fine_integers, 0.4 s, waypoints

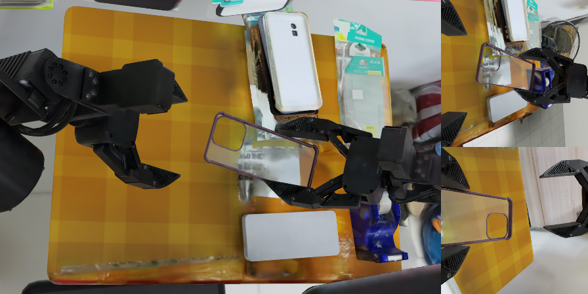R 298 -111 126, 26 75 -61, 95 -32 0, 77. L 315 33 159, -11 -76 -64, -99 14 0, 98. Camera 154 194 903, 19 -27 -94, -6 -96 27
29781,-11126,12622,-19780,-14155,-9817,7658,31541,3300,15893,15583,-17944,7346,9848

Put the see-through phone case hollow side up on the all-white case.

33554,-13179,12542,-22335,-11476,-10811,6572,32173,7868,15451,17201,-16849,8122,9830
